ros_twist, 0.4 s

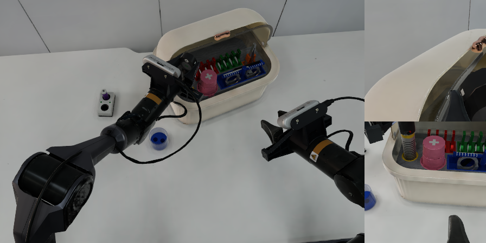R 293 -196 263, 78 34 -53, 40 -92 1, 41. L 481 -24 250, 77 -64 -4, -64 -77 -1, 40. Camera 9 43 896, 43 -5 -90, -11 -99 0

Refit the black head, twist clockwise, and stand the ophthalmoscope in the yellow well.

right_twist: {linear: {x: 0.000, y: 0.000, z: 0.000}, angular: {x: 0.00, y: 0.00, z: 0.00}}
right_gripper: {position: 0.040}
left_twist: {linear: {x: 0.001, y: 0.001, z: -0.030}, angular: {x: -0.01, y: -0.03, z: 0.00}}
left_gripper: {position: 0.030}
